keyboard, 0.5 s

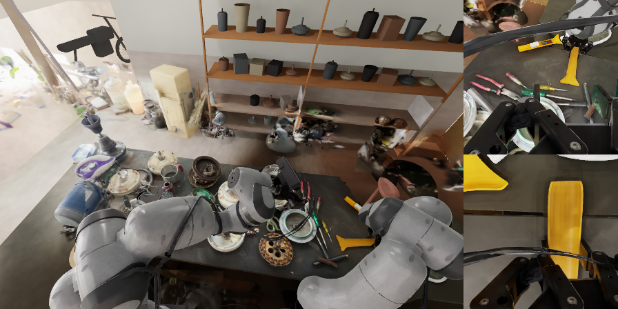R 717 1097 450, -1 100 -1, 0 -1 -100, 37. L 274 714 481, 80 57 20, 24 0 -97, 61. Camera 1111, 0 71 71, 100 0 0

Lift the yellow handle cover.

R> a3 r50 w1 e2 x36 L> d5 f4 w1 x1
